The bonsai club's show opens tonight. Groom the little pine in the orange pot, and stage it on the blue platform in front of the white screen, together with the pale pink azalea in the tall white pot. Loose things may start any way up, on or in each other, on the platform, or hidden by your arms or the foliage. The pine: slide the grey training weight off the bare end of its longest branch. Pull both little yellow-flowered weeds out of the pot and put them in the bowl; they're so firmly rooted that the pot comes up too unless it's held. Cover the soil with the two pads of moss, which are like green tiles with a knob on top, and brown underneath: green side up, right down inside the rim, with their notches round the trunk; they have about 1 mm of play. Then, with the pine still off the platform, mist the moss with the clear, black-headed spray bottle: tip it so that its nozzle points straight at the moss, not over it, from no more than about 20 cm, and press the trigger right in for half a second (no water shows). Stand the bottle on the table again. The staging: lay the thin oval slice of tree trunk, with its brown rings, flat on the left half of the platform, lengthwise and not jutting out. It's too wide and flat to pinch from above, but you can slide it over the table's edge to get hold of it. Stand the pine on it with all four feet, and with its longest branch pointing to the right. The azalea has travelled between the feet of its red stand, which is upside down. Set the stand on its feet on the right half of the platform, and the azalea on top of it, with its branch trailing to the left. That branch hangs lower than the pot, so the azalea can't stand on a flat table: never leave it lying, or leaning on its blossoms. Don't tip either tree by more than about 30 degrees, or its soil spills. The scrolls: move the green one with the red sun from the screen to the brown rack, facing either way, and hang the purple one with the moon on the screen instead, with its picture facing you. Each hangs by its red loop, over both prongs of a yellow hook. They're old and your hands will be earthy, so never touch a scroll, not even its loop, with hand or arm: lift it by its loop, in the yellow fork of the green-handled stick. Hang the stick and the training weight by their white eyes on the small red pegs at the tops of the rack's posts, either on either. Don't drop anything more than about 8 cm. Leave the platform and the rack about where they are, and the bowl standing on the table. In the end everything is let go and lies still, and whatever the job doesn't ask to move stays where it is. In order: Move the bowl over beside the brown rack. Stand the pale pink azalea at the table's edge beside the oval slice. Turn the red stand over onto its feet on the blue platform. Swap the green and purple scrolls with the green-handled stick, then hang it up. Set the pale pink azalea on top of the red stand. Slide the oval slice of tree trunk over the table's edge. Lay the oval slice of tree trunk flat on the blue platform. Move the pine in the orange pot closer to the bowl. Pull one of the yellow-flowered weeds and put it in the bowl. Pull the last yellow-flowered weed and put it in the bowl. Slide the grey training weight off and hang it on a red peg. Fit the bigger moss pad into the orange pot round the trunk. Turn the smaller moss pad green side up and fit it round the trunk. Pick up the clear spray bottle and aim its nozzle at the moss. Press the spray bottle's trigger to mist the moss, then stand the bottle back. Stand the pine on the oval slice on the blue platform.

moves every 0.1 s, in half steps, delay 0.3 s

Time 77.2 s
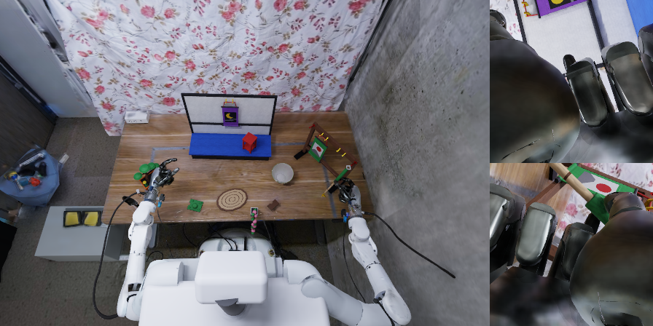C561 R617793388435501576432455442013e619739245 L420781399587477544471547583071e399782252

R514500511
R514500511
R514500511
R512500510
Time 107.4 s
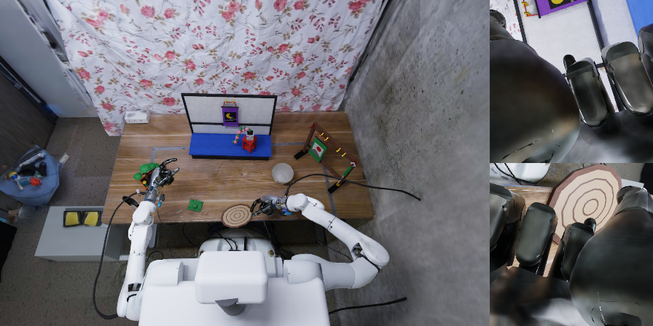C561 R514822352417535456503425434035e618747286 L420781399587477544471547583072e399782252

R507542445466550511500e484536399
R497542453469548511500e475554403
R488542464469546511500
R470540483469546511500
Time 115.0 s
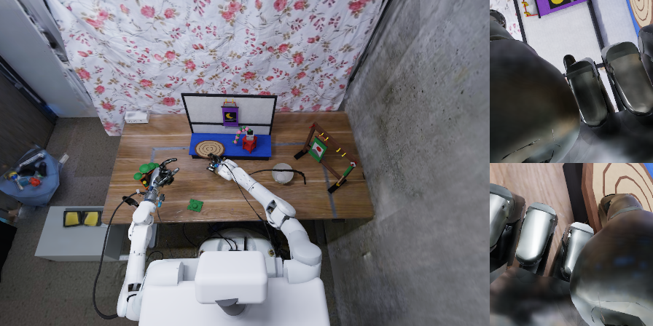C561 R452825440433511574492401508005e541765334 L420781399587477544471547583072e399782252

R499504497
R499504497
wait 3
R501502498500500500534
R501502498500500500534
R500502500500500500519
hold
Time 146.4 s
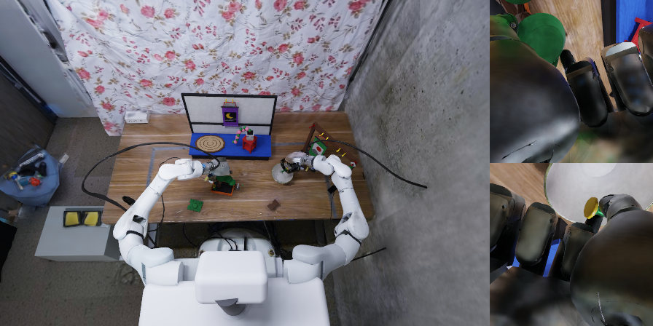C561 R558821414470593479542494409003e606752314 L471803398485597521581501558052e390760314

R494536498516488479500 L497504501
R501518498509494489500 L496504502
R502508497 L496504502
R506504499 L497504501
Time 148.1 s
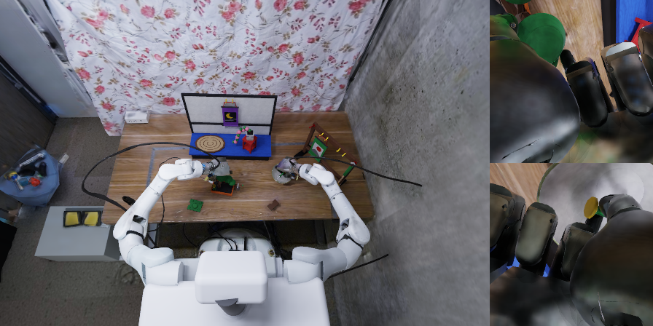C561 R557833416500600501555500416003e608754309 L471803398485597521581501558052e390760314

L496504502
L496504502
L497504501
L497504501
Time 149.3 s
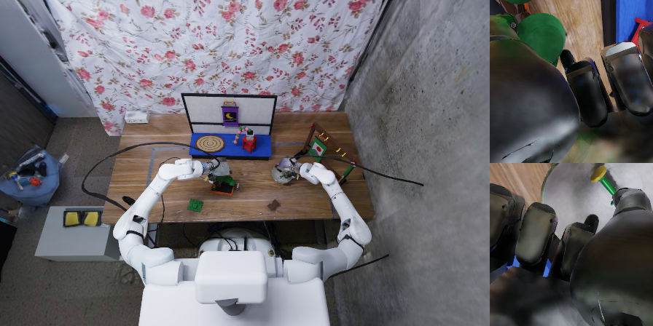C561 R557830415500600500554500416027e609752309 L471803398485597521581501558052e390760314

R499472502 L497504501
R499488502 L497504501
L496504502
L497504501
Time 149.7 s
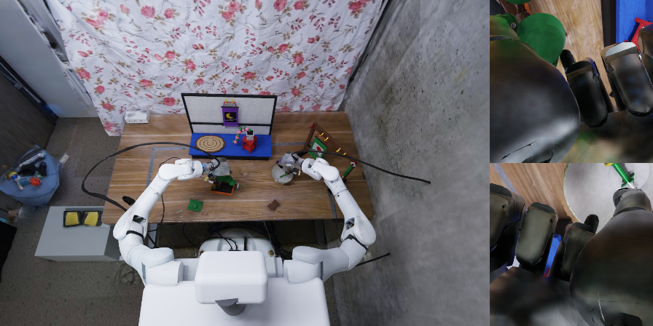C561 R557819416500600500554500416027e611749308 L471803398485597521581501558052e390760314

L497504501
L496504502
L496504502
L497504501
L497504501
L497504501
L497504501
L496504502
L496504502
R483490489506500502500 L497504501
R469480478514500504500 L497504501
R436474459527500506500 L497504501
R414472444536500507500 L497504501
R383480426538494503500 L497504501
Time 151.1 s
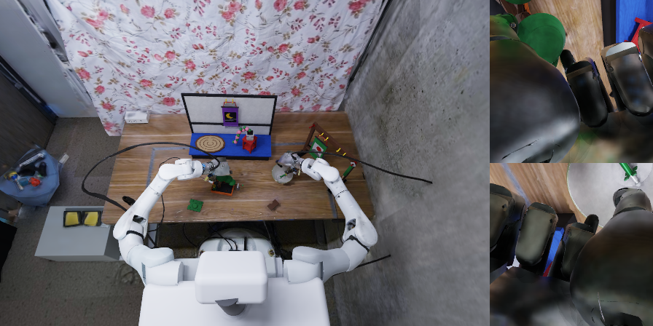C561 R555816415499600504554504416027e612748306 L471803398485597521581501558052e390760314

R375490421540494497500e496548436 L496504502
R364498419538492493500e476580449 L497504501
R364504419536494492500 L497504501
R365508417532494487500 L496504502
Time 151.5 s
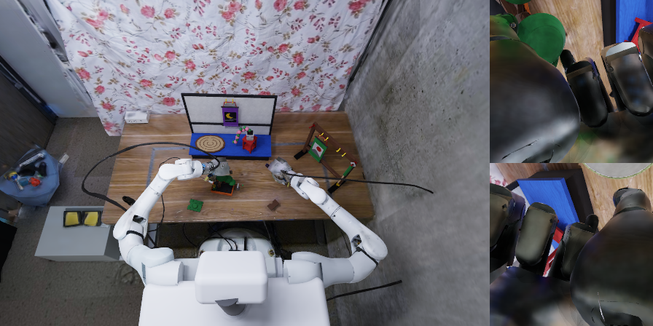C561 R538810407498595531555527421027e616749293 L471803398485597521581501558052e390760314

R364514412528494482500 L497504501
R364512416526492474500 L497504501
R363512418522492469500 L497504501
R356514435522494462500 L497504501
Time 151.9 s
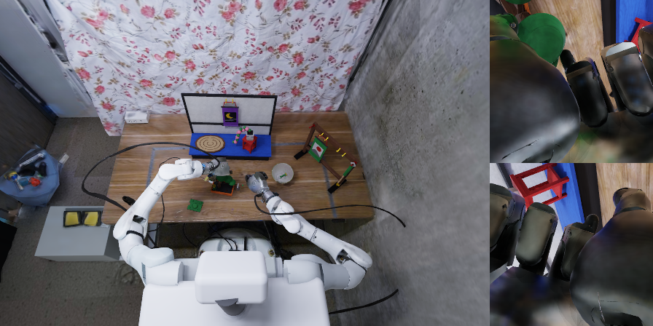C561 R513809393507582557562541433027e607766286 L471803398485597521581501558052e390760314

R355518451521494456500 L497504501
R356536480517494449500 L496504502
R361550508517496444500 L497504501
R388560530515498443500 L497504501
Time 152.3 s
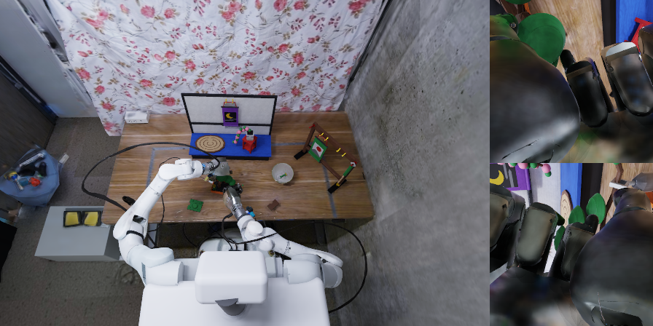C561 R491811381523568570572537441027e590784285 L471803398485597521581501558052e390760314

R409568534512500446500 L497504501
R443554530508502458500 L497504501
R462538518505500470500 L496504502
R483520511503500485500 L497504501
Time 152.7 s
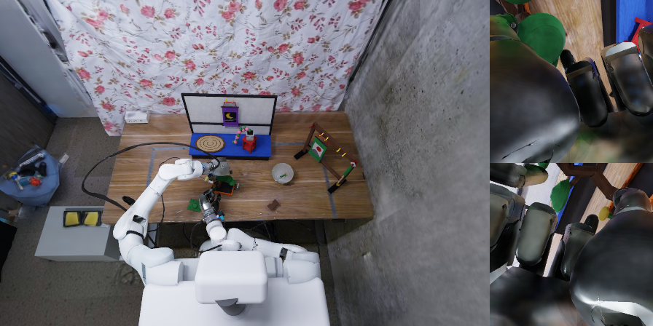C561 R463821382546543578584509446027e556791295 L471803398485597521581501558052e390760314

R494506506 L497504501
L497504501
L497504501
L497504501
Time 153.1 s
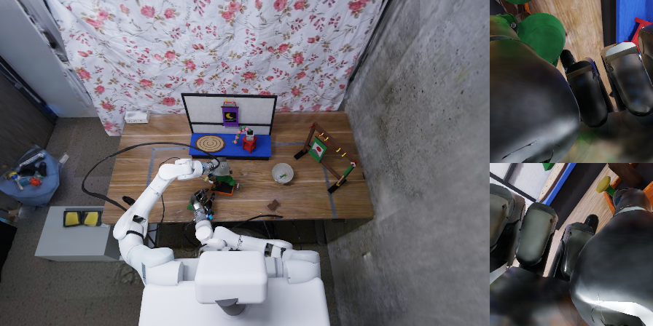C561 R457828385552532579584496446027e542790300 L471803398485597521581501558052e390760314

L497504501
L497504501
L497504501
L497504501
L497504501
L497504501
L497504501
L497504501
R508502510 L497504501
R515506521502500501500 L497504501
R524510530 L497504501
R524512530 L497504501
R523512527 L497504501
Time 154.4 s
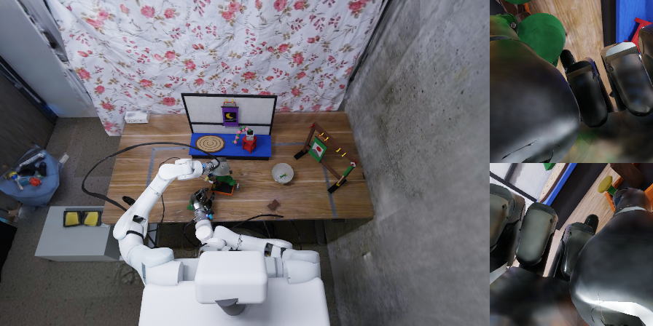C561 R457828386552532579584497446027e542789300 L471803398485597521581501558052e390760314

R521512526 L497504501
R513508516 L497504501
R508504505 L497504501
L497504501
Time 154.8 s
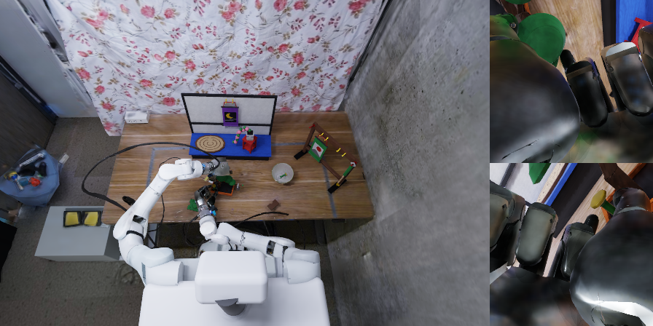C561 R461830392552531580584497446027e545789302 L471803398485597521581501558052e390760314

L497504501
L497504501
L497504501
L497504501
L497504501
L497504501
L497504501
L497504501
L497504501
L497504501
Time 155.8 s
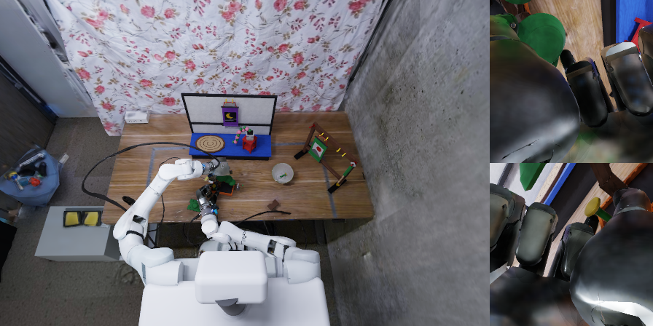C561 R462831393552531579584497446027e546789303 L471803398485597521581501558052e390760314

R498500499500500500471 L497504501
R498500499500500500471 L497504501
L496504502
L496504502
L496504502
L496504502
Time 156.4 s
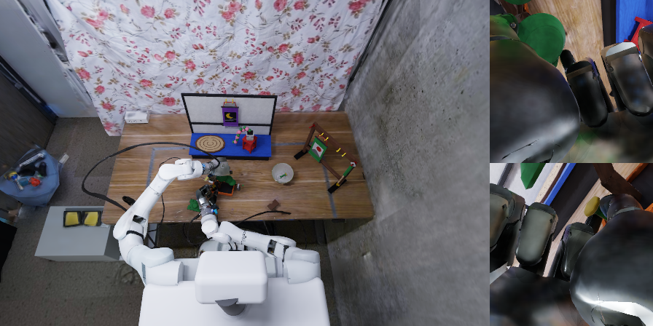C561 R462831393552531579584497446004e546789303 L471803398485597521581500558052e390760314

L496504502
L496504502
L496504502
L496504502
L496504502
L496504502
L496504502
L496504502
L496504502
L496504502
L496504502
L496504502
L496504502
R500492500 L496504502
R500484500 L494504501
R500478500 L494504501
R498472503 L493506503
R497466505 L493506503
R496464507 L493506503
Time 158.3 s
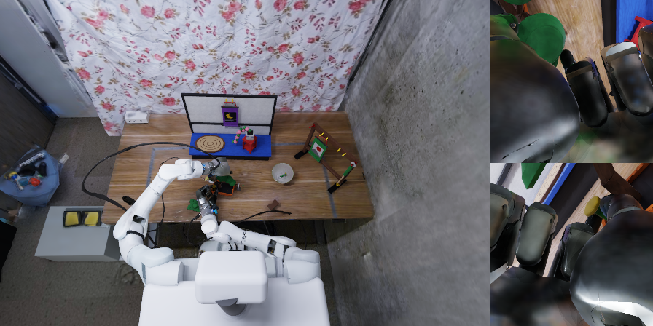C561 R462830393553531579584496446004e546789303 L472803398485597520582500558052e390760314

R496466507 L493506503
R498472506 L493506503
R498478506 L493506503
R500488507 L493506503
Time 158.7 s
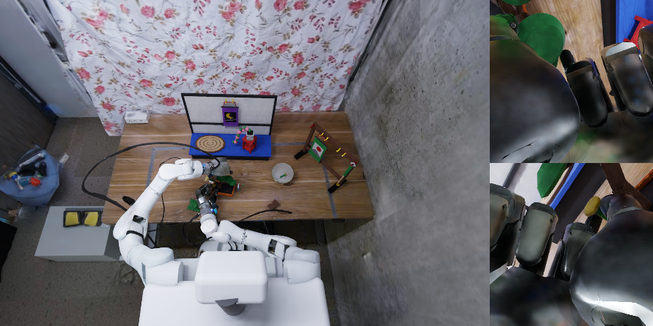C561 R462826392553531579584496446004e546789303 L472803398485597521582500558052e390760314

R500492507 L493506503
R500492507 L493506503
R500492507 L493506503
R500492507 L493506503
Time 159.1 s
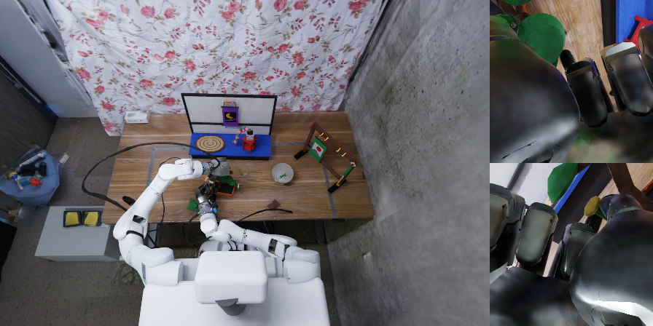C561 R462824392552531579584496446004e547789304 L472803398485597521582500558052e390760314

R499494504 L493506503
L493506503
L493506503
L493506503
L493506503
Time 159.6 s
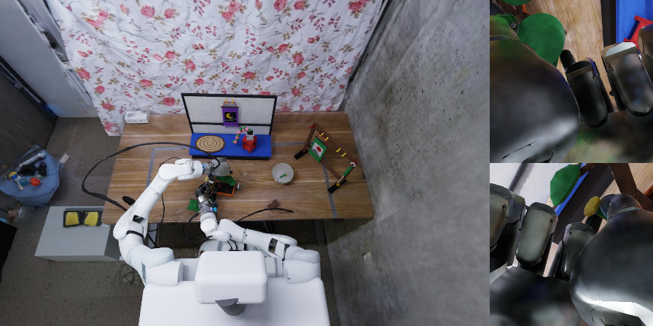C561 R462823393552531579584497446004e549788304 L472803398485597521582500558052e390760314

L493506503
L493506503
R516494487498492503499 L493506503
R533488471494482506499 L493506503
R567474453488470511499 L493506503
R589458441483460515499 L493506503
R610434459481462519499 L493506503
R618420479480466520499 L493506503
R628416516480472520499 L493506503
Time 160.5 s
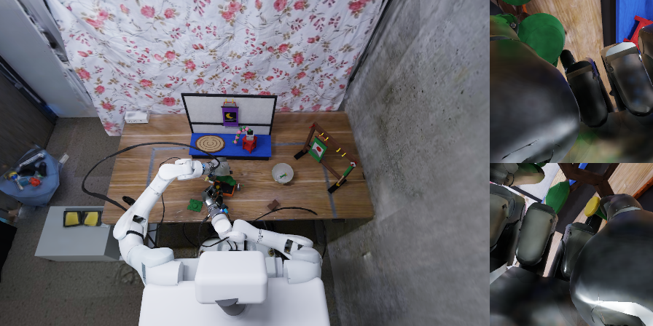C561 R471820386536540584592499461004e568785303 L472803398485597521582500558052e390760314

R633422541479478517499 L493506503
R639432569479486515499 L493506503
R639444580476492515499 L493506503
R644468591472500513499 L493506503
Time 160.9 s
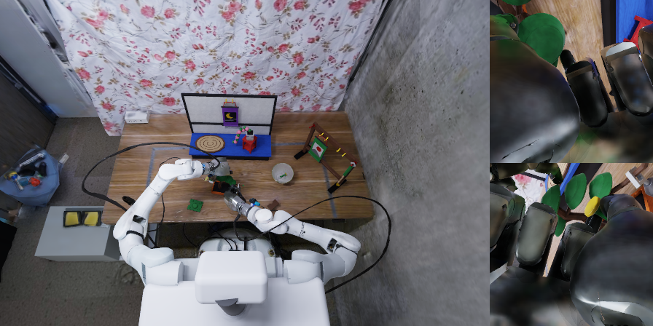C561 R493808381506560580598509485004e605763300 L472803398485597521582500558052e390760314

R643484593471506512499 L493506503
R639506588466512511499 L493506503
R637520587463518509499 L493506503
R624544581460524507499e472540551 L493506503
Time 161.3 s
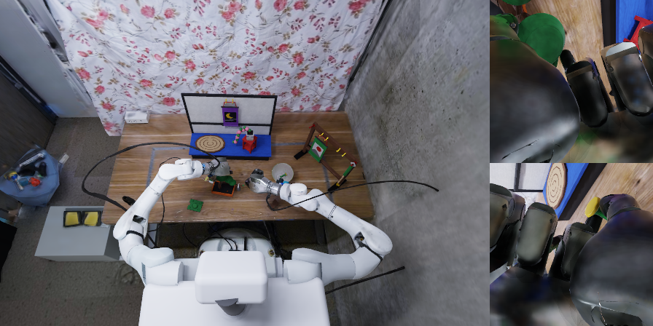C561 R515800393493573567598519490004e619739297 L472803398485597521582500558052e390760314

R614564574457528508499e460550565 L493506503
R590586556457534508499 L493506503
R574598544456536505499 L493506503
R544610517456536502499 L493506503
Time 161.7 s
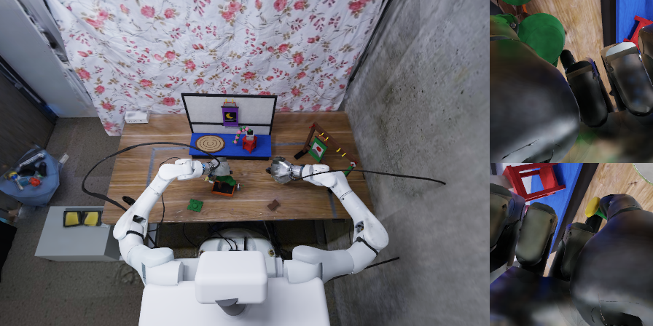C561 R544806410494590543594520471004e615740305 L472803398485597521582500558052e390760314

R528612504457538501499 L493506503
R507586493467528500499 L493506503
R500564488475520498499 L493506503
R497530493488510500499 L493506503
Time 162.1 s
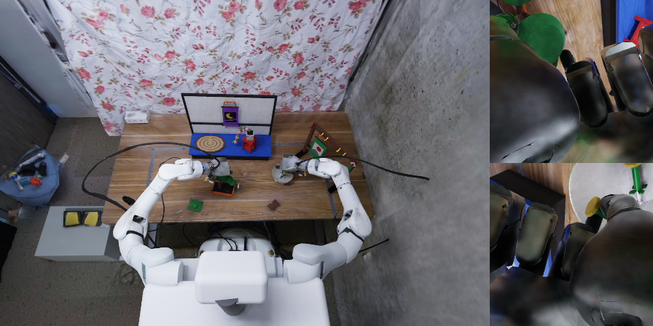C561 R557823417498598518584511446004e607747316 L472803398485597521582500558052e390760314

R499512497 L493506503
R501504498 L493506503
R499504497 L493506503
R499504497 L493506503
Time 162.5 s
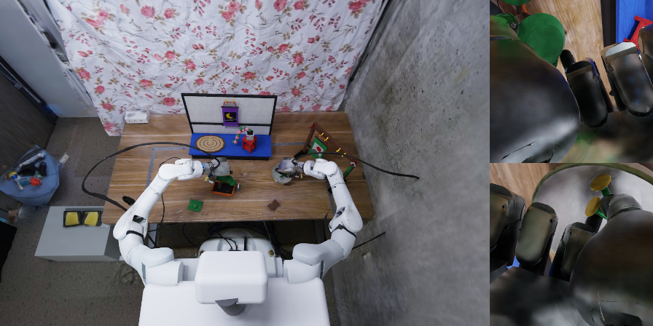C561 R558836416500600501574500433004e601752320 L472803398485597521582500558052e390760314

R499504497 L493506503
R501504498 L493506503
L493506503
L493506503
L493506503
L493506503
L493506503
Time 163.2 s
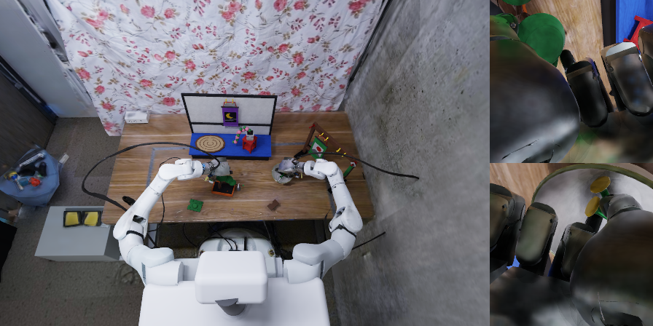C561 R558836416500600500574500433004e601752320 L472803398485597521582500558052e390760314

L493506503
R501500498500500500529 L493506503
R501500498500500500529 L493506503
R498500499500500500517 L493506503
L493506503
L493506503
L493506503
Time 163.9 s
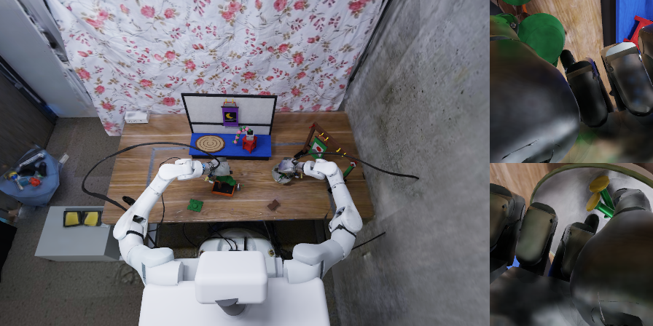C561 R558837416500600500574500433026e601752320 L472803398485597521582500558052e390760314

L493506503
L493506503
L493506503
R500484500 L493506503
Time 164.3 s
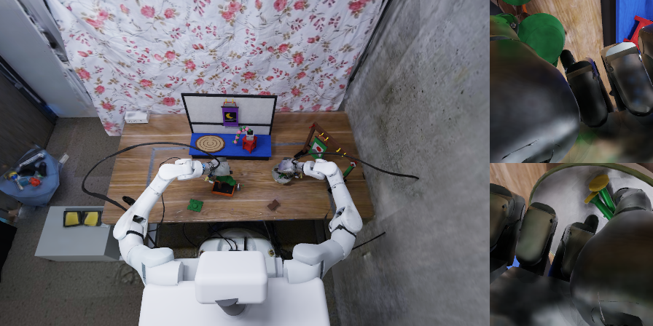C561 R558837416500600500574500433028e602752320 L472803398485597521582500558052e390760314

R500468500 L493506503
R500446500 L493506503
R500434500 L493506503
R499438504 L493506503
R498450506 L493506503
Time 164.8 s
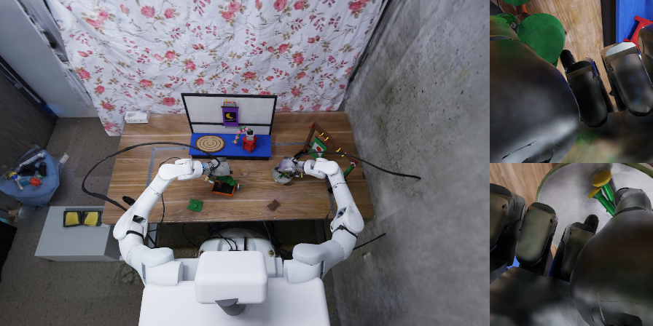C561 R558833415500600500574500433028e603751320 L472803398485597521582500558052e390760314

R499474502 L493506503
R499488502 L493506503
L493506503
L493506503
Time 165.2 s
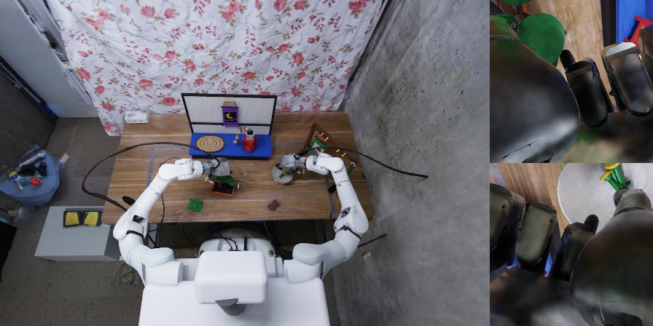C561 R558822416500600500574500433028e605748319 L472803398485597521582500558052e390760314

L493506503
L493506503
L493506503
L493506503
L493506503
L493506503
L493506503
L493506503
L493506503
R488496490507492500516 L493506503
R475494479514486500516 L493506503
R454486461524474499507 L493506503
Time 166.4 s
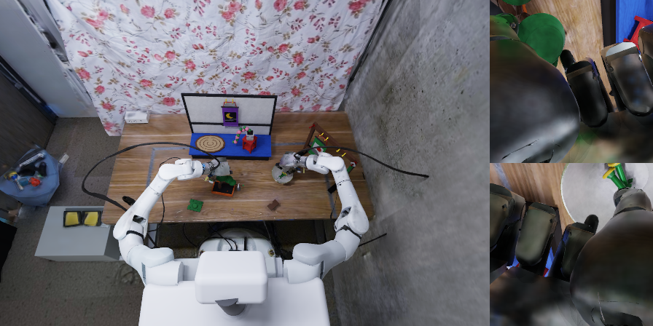C561 R558821416500600500574500433028e606747318 L472803398485597521582500558052e390760314

R439478446534466498500 L493506503
R425468435540458500500 L493506503
R421468427542454498500 L493506503
R415476426543454499500 L493506503
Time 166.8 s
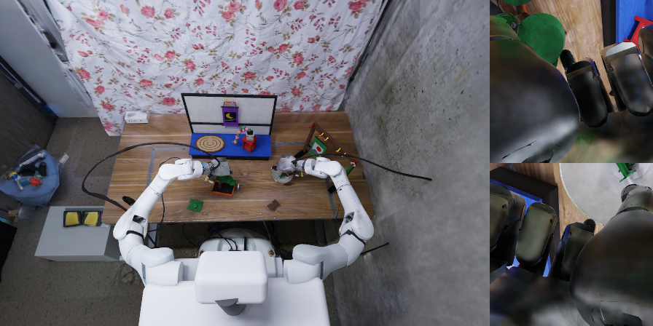C561 R553819412500599511581507441042e609747314 L472803398485597521582500558052e390760314

R413482424543454499500 L493506503
R409498424543454499500 L493506503
R404506431543454499500e500530464 L493506503
R402528441543454499500e484560477 L493506503
